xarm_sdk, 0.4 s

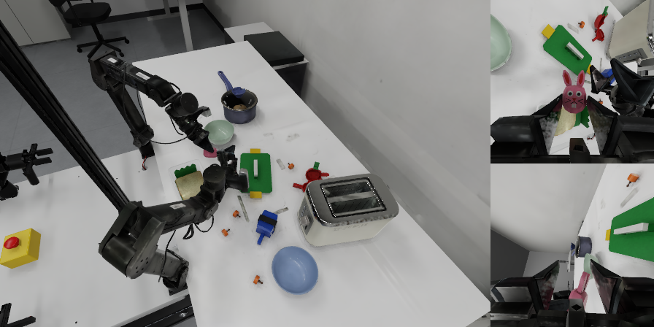R 304 -34 158, 65 75 -7, 5 -14 -99, 54. L 231 27 156, 42 -41 -81, 11 -86 50, 44. Camera 123 -568 798, 24 58 -78, 92 -39 0
right.set_servo_cartesian([303.6, -33.6, 158.0, -94.3, -7.5, -40.3])
right.set_gripper_position(522)
left.set_servo_cartesian([231.4, 27.5, 156.5, 148.5, -18.7, 18.2])
left.set_gripper_position(429)

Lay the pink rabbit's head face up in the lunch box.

right.set_servo_cartesian([296.9, -68.2, 144.9, -100.3, -15.5, -35.2])
right.set_gripper_position(535)
left.set_servo_cartesian([192.3, 0.0, 142.4, 157.9, -21.9, 14.7])
left.set_gripper_position(0)
